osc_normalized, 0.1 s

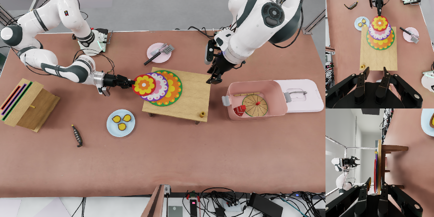R 394 -161 174, 17 99 -3, 1 -3 -100, 36. L 475 236 382, -5 -24 -97, -98 18 0, 51. Camera 869 35 1046, -34 -2 -94, 0 100 -2

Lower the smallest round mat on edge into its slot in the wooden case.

[0.000, 0.000, 0.000, 0.000, 0.000, 0.000, 0.19, 0.000, 0.000, 0.000, 0.000, 0.000, 0.000, -0.12]
